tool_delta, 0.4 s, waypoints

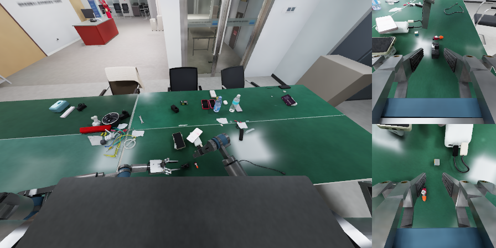R 91 822 321, -10 97 24, 92 0 40, 40. L -69 816 237, 79 57 22, 27 0 -96, 49. Base. Camera 882, 0 79 62, 100 0 0

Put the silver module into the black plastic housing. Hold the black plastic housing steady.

R519515505501500499502 L500500500500500500501 B500500500
